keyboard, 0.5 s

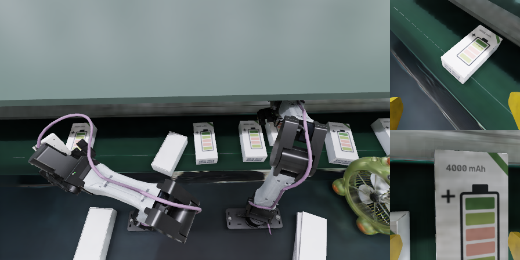R 341 754 540, 18 89 41, 98 -21 3, 93. L -427 623 292, -60 59 54, 66 -2 75, 94. Camera 849, -1 84 54, 100 1 0

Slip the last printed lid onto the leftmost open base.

R> d14 f14 w4 i1 l1
